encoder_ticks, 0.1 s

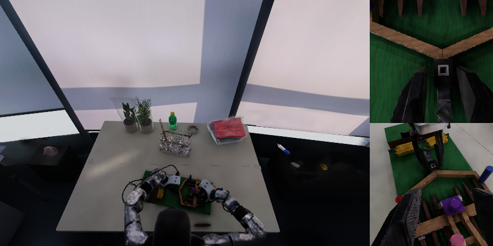R joints -44 -87 54 -21 73 12 25, 287 -98 139, 44 75 -50, 86 -51 0, 50. L joints -71 32 -66 39 -23 12 -68, 327 12 48, -9 -59 -80, -99 17 -1, 30. Camera -104 -17 1073, 69 -1 -73, 2 -100 3
1542,1064,2658,1809,2878,2184,2331,50,1239,2409,1295,2486,1781,2184,1274,30

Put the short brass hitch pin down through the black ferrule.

1542,1064,2658,1809,2878,2184,2331,51,1239,2414,1297,2482,1779,2187,1274,31
